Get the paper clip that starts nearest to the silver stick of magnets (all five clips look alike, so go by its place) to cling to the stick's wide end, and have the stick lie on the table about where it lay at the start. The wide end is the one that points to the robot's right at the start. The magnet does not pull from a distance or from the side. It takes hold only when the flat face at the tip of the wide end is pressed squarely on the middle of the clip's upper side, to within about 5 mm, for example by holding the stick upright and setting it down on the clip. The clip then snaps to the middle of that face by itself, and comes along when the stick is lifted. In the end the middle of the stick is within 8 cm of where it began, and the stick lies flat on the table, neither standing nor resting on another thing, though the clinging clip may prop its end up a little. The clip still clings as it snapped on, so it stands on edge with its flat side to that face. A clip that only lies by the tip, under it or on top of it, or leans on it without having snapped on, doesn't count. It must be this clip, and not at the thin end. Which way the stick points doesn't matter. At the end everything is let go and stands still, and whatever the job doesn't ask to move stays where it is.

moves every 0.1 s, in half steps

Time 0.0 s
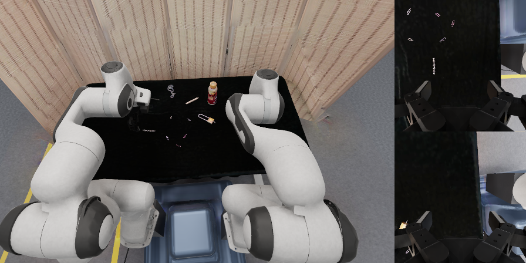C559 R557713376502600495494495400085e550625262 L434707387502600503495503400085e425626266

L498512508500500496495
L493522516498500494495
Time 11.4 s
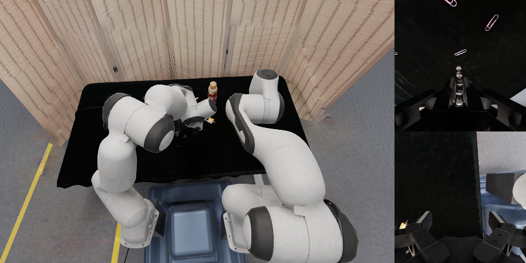C559 R557713376502600495494495400085e550625262 L458762408430571502495499400011e457631337

L496492502
L496494500
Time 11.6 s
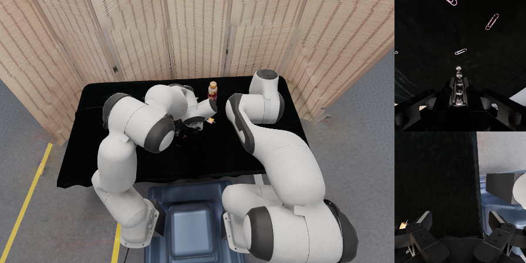C559 R557713376502600495494495400085e550625262 L458762409430571503495499400011e457631337

L496496500
L496496500
L496496500
L496496500
L496496500
L498498500
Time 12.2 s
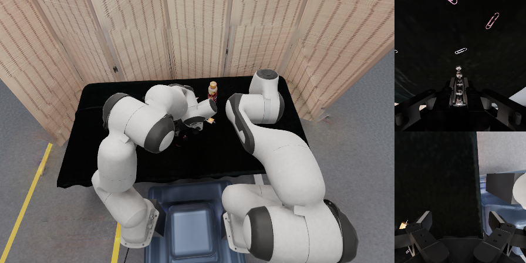C559 R557713376502600495494495400085e550625262 L458762409429571503495499400011e457631337

hold
hold
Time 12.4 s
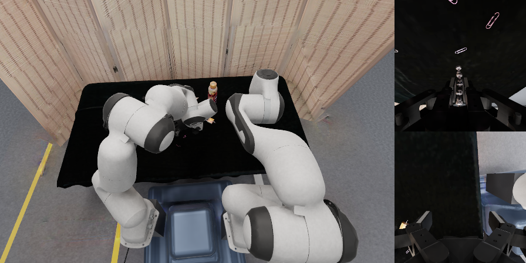C559 R557713376502600495494495400085e550625262 L458762409429570503495499400011e457631337

hold
L496510498
L494520496
L494530494
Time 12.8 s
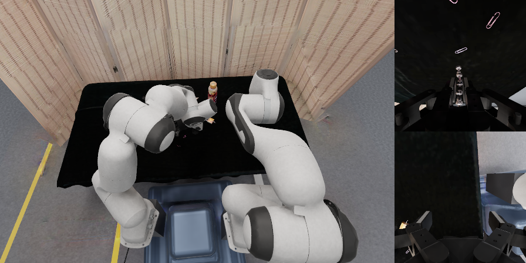C559 R557713376502600495494495400085e550625262 L457762408429570503496500400011e458631337

L496538494
L498534494
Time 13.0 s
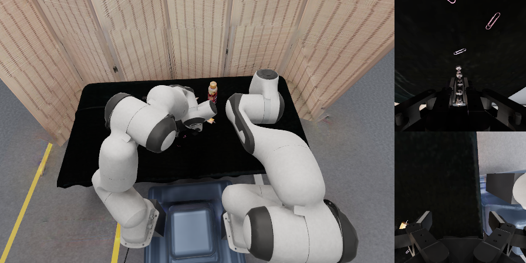C559 R557713376502600495494495400085e550625262 L457764408428569502496499400011e458632338

L502534496
L504532498
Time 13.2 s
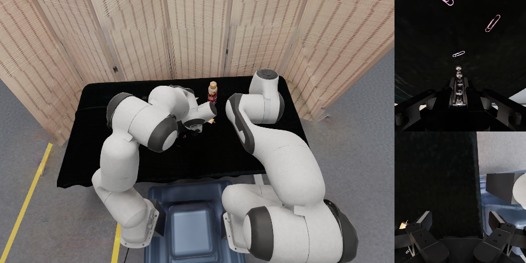C559 R557713376502600495494495400085e550625262 L456766407428569502496499400011e459632339

L504526500
L504524502
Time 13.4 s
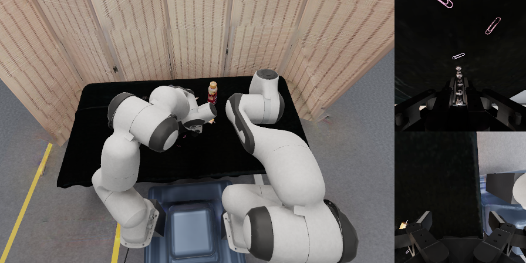C559 R557713376502600495494495400085e550625262 L456767407428569502496499400011e460633339

L504524502
L504524502
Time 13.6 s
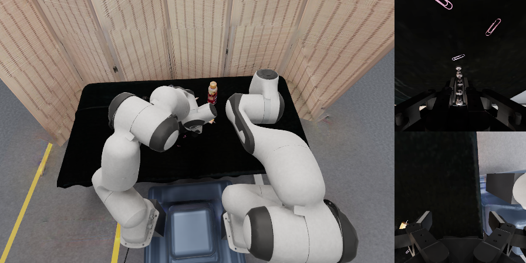C559 R557713376502600495494495400085e550625262 L456767407428569502496499400011e460633339

L504526502
L504524502
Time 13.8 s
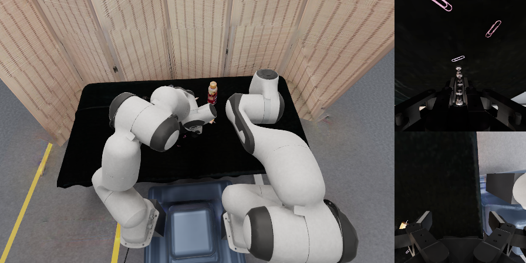C559 R557713376502600495494495400085e550625262 L456768407428569502496499400011e460634340

L504524502
L504520504
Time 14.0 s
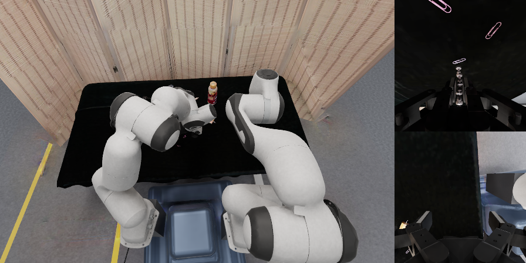C559 R557713376502600495494495400085e550625262 L456769407428569502496499400011e461634340

L506518504
L506514504
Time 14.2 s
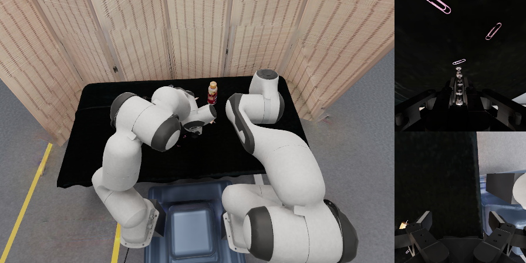C559 R557713376502600495494495400085e550625262 L456769407428569502496499400011e461634340

L506514504
L506512504
L506512504
L506512504
L506512504
L506512504
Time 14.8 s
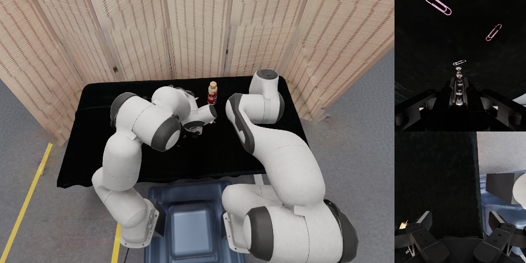C559 R557713376502600495494495400085e550625262 L457770407428569503496499400011e461634340

L504512504
L500510502
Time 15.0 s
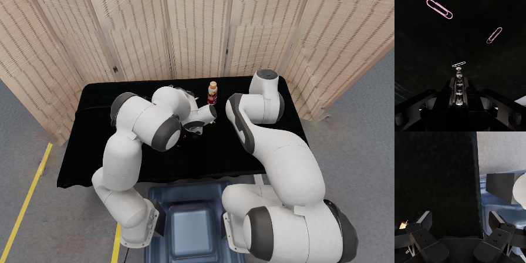C559 R557713376502600495494495400085e550625262 L457770407429570503495500400011e461634340

L498506502
L498504502
